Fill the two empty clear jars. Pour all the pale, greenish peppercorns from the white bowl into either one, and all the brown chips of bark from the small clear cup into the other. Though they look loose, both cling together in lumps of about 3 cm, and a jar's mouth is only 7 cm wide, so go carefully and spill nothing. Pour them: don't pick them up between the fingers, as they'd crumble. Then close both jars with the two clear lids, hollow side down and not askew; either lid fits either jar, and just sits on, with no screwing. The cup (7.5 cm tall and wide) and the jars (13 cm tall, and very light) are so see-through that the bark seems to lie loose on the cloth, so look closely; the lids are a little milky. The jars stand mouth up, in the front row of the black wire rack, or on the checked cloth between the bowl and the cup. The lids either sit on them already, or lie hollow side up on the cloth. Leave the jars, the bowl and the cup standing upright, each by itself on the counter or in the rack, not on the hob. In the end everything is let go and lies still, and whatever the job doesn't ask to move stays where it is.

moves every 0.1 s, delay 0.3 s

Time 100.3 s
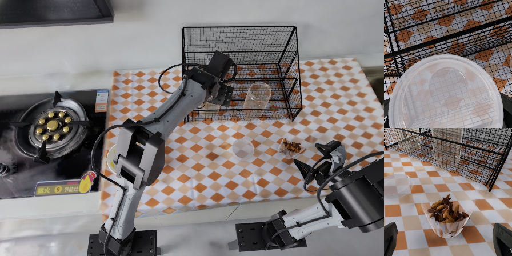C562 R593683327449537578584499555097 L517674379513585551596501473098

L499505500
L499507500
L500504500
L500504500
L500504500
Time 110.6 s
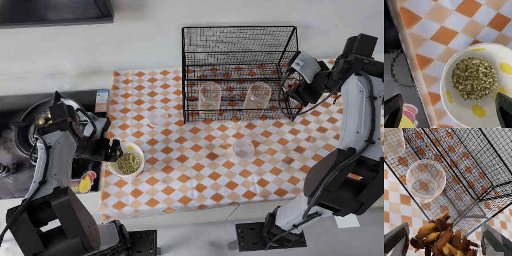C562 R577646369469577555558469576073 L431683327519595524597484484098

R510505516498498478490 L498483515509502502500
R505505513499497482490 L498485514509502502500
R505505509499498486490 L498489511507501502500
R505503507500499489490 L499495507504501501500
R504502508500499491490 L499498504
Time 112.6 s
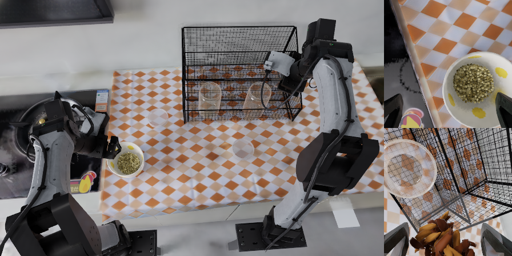C562 R575652378495588548536457583073 L430678330519593531597487480098

hold
R501501499500500499490
R504502500500500497490
R505503499499501494490
R505505498499501492490
R504507498498501490490
R505509497498502489490
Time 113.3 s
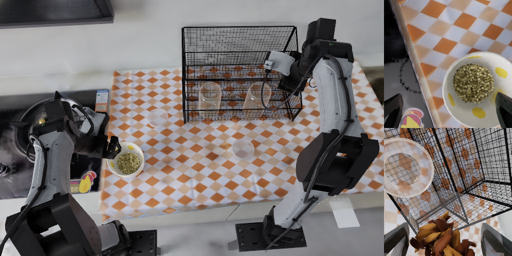C562 R575652379496587548535456582073 L430678330519593531597487480098

R505509496498502488490
R505510496498502487490
R504507496498502486490
R503505496499502486490
R503503496499502487490
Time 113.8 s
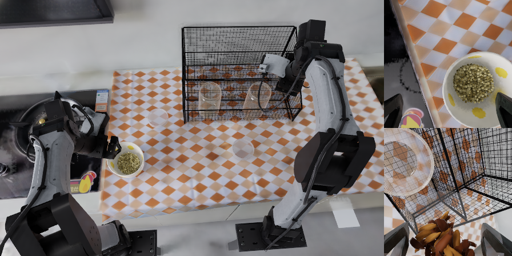C562 R575655379507588547530454583073 L430678330519593531597487480098

R504504495499502487490
R505502495499502488490
R504502495499502488490
R504501495499501489490
R504501495499501489490
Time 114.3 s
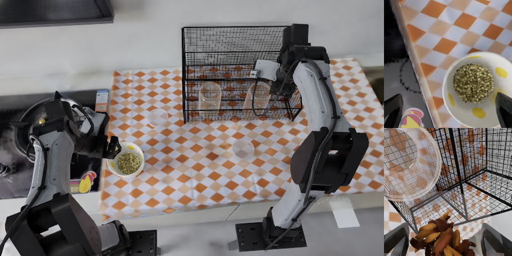C562 R574658379519587545523452584073 L430678330519593531597487480098

R504502495499502489490
R504502495499502490490
R504501495499502490490
R504501494498502490490
R505501494498502490490
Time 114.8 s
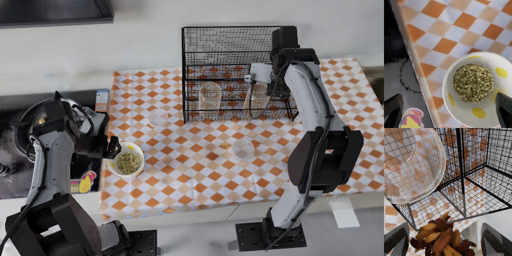C562 R573658379529585544517450585073 L430678330519593531597487480098

R504502494498502491490
R505503494497502491490
R505503494497502490490
R505503495497502490490
R504504495497502490490
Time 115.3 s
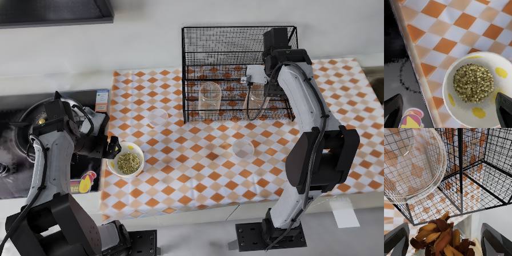C562 R572657379537582544512448585073 L430678330519593531597487480098

R504505495496502490490
R505505495496502490490
R505505495496502490490
R505504495496502490490
R505503494496502490490
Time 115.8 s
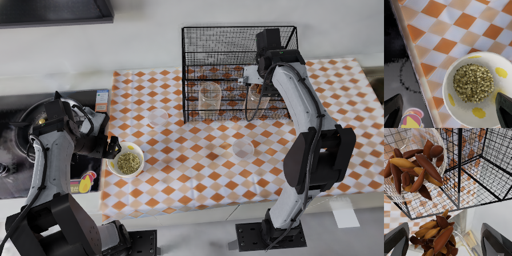C562 R571657379544578544508448585073 L430678330519593531597487480098

R505503494496502490490
R505502494496502490490
R505502494496502489490
R505502494496502489490
R504501494496502489490
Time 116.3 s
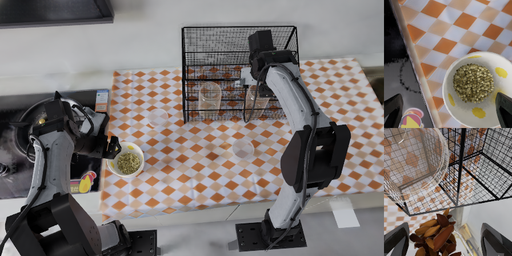C562 R570657380550575544503448585073 L430678330519593531597487480098

R505501494496502488490
R505500494496503488490
R505499494496503487490
R505498494497503487490
R505495495498503486490
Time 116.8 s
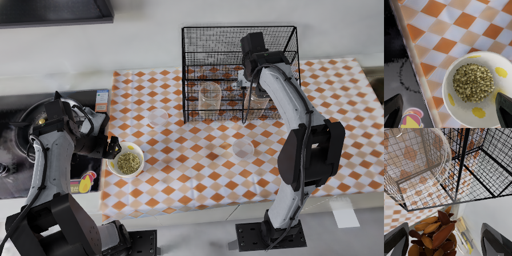C562 R569657380556571543499449586073 L430678330519593531597487480098

R506494495498503486490
R505494496498503484490
R505495496497503484490
R503496496497503486490
R501497496497502488490
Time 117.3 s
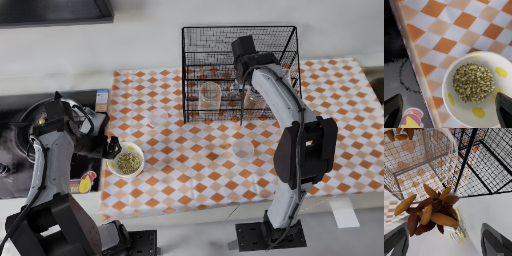C562 R568656379565563542492451587073 L430678330519593531597487480098

R501498496497502490490
R503498496498502492490
R505497496498502494490
R507497495499502495490
R507497495499502495490
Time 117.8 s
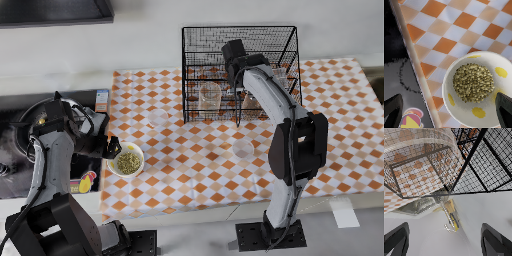C562 R566657380571557541487454588073 L430678330519593531597487480098

R507497495499502495490
R506497495499502495490
R505498496498502496490
R504500496498502497490
R503501497
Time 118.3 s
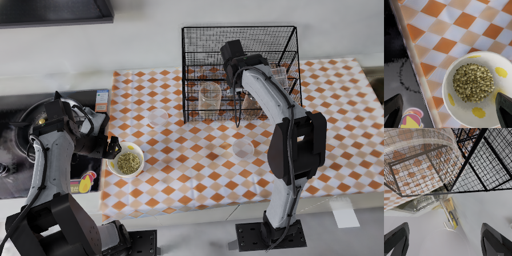C562 R566656380573555541486454588073 L430678330519593531597487480098

hold
hold
hold
hold
hold
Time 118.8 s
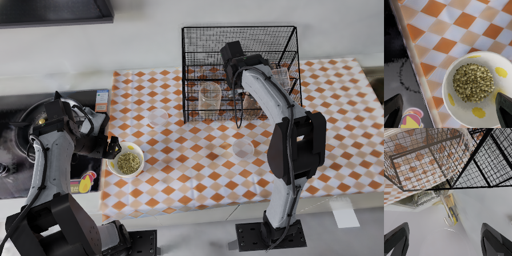C562 R568656379575553539486456589073 L430678330519593531597487480098

hold
hold
hold
hold
R499499500500499501490 L500500500500500501460
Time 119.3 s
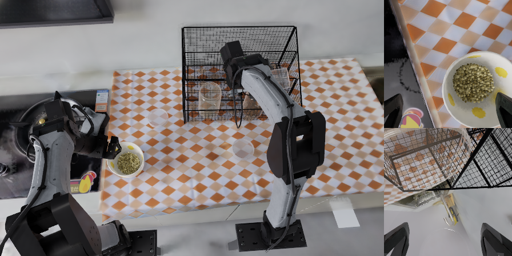C562 R568656379576553538486456589073 L430678330519593531597487480098

R499499499499499502490 L500500500500500500460
R499496499499499504490 L500500500500500500464
R499493499499499507490 L500500501500500500486
R498491500500499512490 L500500501500500500492
R497490499500499516490
R498492497502499520490
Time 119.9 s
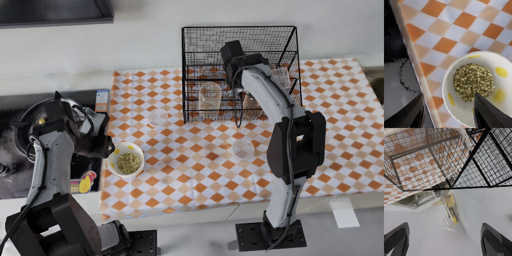C562 R567655379575554539486456589073 L430678330519593531597487480049

R498493496504500524490
R497496493506500527490
R496492491509500529490
R495491489511500531490
R494496487511500531490
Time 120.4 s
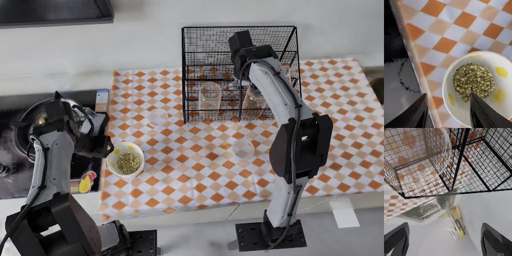C562 R568654380565566538495453588073 L430679330519593530597487480045

R494503486510500532490
R494507486510500532490
R494508485511499532490
R493506484513499532490
R493504484514498532490
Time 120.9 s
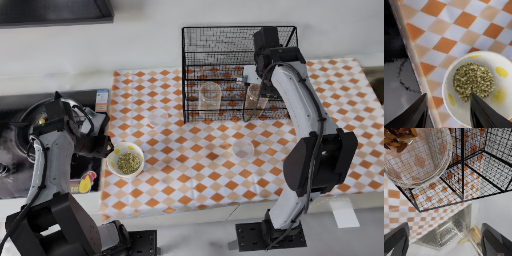C562 R570654375543580542515448584073 L430679330519593530597487480045

R492503485515498532490
R493503485515497532490
R493504485515497532490
R494504484515496531490
R494504484516496531490
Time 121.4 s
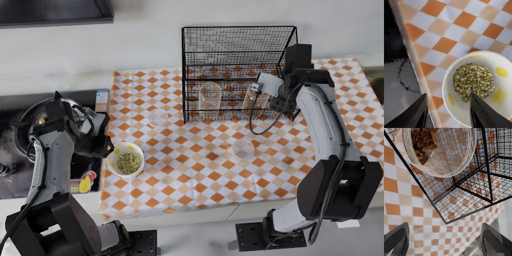C562 R575660365517587547538450578073 L430679330519593530597487480045

R493503484516496530490
R493503484517495530490
R493502485517495529490
R494503484518495529490
R494502485518495528490
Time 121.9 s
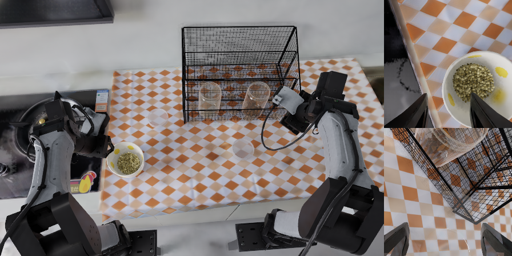C562 R580667354491583555558459570073 L430679330519593530597487480045

R493502486519495527490
R493500488519495527490
R493501489519496527490
R494504491517497527490 L498501504502500501500
R494508492516497527490 L497502507504500502500
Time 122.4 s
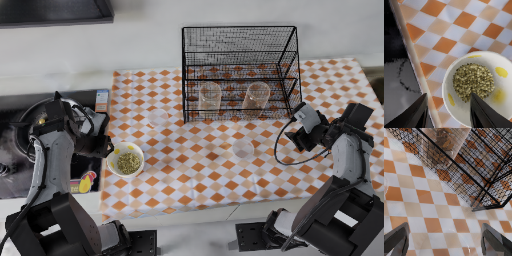C562 R584674346470569565575474561073 L430679330519593530597487480045

R493511494515498525490 L498511508504500502500
R494512495514498522490 L499520506
R493513497513498517490 L501528502
R494511499511498512490 L500529500
R493509499510498508490 L500524501
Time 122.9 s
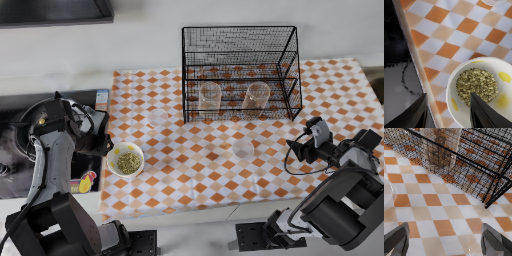C562 R587682341456551574583492555073 L430679332517593534597489479045

R492505499509498505490 L500520500
R492504499508498505490 L501517498500500500500
R491502498508498505490 L502515496
R491502498507498505490 L502514495498500499500
R490502497506498505490 L503514494
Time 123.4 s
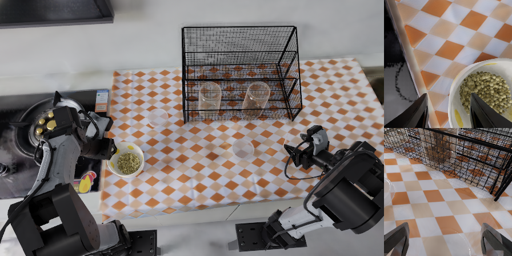C562 R588690341452544576584499554073 L430688332517593533597489479045

R490501497506497505490 L503515493497500499500
R489502497506497505490 L504515492497500499500
R489499497506498505490 L503512494497500499500
R489499496504498504490 L502509495
R490499496503498504490 L502507495
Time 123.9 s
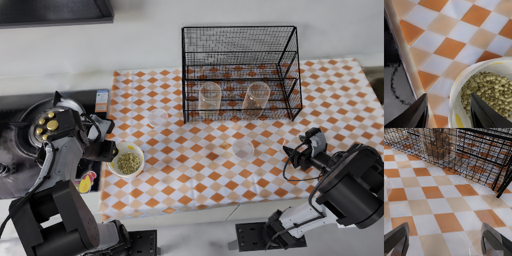C562 R588693341452542577584498554073 L430691332518593533597489479045

R490499496503498504490 L502506495
R490499496503498504490 L502505495
R490499496503498504490 L502506495
R491499496502499504490 L502505495
R493499497502499503490 L501503497
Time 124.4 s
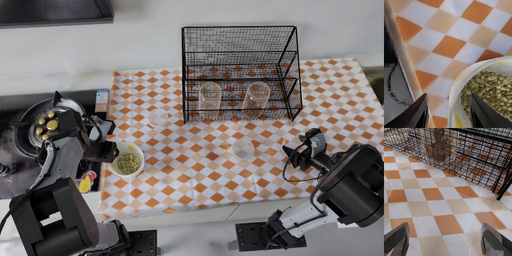C562 R588693341451540577584497554073 L431692331518593532597488479045

R496499498
hold
hold
hold
hold
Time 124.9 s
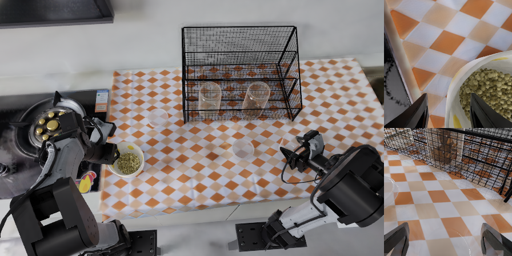C562 R585693340449537578583499555073 L431694330518593530597487480045

hold
R501499500500500500525 L500500500500500500460
R501499500500500500525 L500500500500500500460
R501499501500500500523 L500500500500500500476
L500500500500500500493
L500500500500500500493
L500500500500500500493
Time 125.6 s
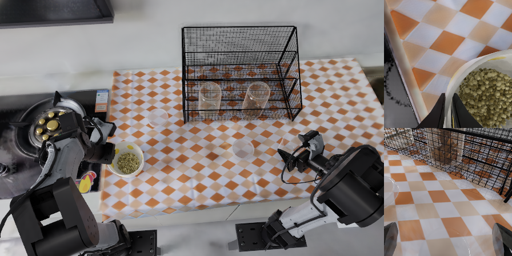C562 R585693340449537578583499555097 L431694330518593530597488479009

R497498495499498501500 L500497499
R493496489499496501500 L501494497499501500493
R497490484499497501500 L501485498
R503483481499498501500 L501476498499502500493
R510474482497500502500 L503464502501503501493
R514468483496502503500 L505453509504505502493
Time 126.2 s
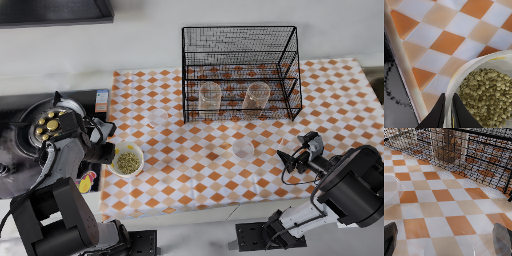C562 R584693338448537577583500556097 L431694330518594530597488480009

R512466486491505502500 L510448515506507503493
R508467488487507502500 L514447516507509503493
R498472493482508498500 L517450516507509503493
R493477497479511496500 L519452515506509503493
R482486501477513494500 L520453516507509503493
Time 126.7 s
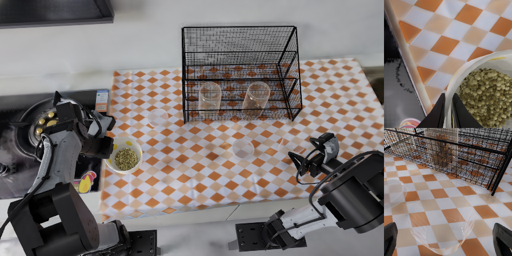C562 R591684333450539578585504552097 L432684332517595528597490476009

R476494503477515493500 L521453518508509503493
R473504504478517493500 L521456519508508503493
R475510505480519493500 L521458520508508503493
R477512507483520492500 L522460522508508503493
R479513509485520491500 L522462523508507503493
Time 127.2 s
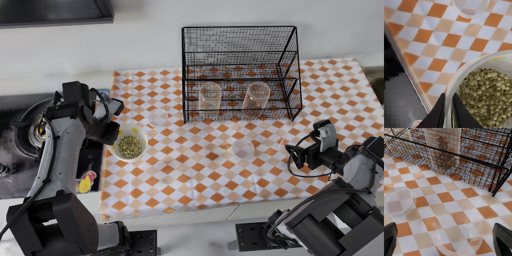C562 R583674333460556572589506545097 L439670339515594532593497464009

R480513510487520491500 L523462524508507503493
R481513512489520490500 L524462524509507502493
R481514512490520490500 L524462525509507502492
R481514513491519490500 L524463526510507502493
R495508512496518492500 L517471519508505501493
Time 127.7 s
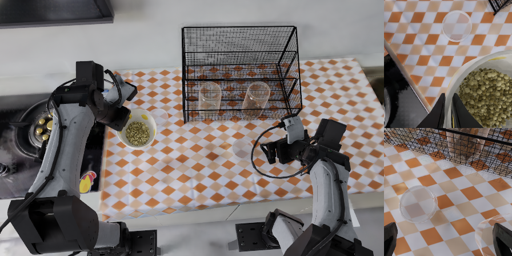C562 R565678335470574560593508536097 L448658347515592537588505452009

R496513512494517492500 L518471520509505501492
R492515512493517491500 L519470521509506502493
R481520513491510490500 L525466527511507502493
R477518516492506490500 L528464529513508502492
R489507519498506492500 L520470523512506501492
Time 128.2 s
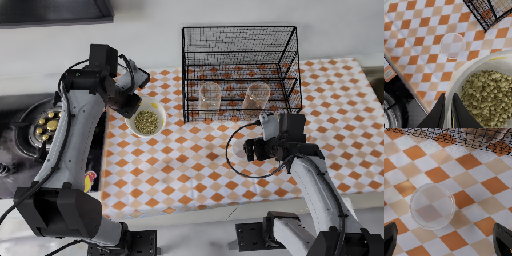C562 R554686335481585549597507525097 L456651354515590540583511445009

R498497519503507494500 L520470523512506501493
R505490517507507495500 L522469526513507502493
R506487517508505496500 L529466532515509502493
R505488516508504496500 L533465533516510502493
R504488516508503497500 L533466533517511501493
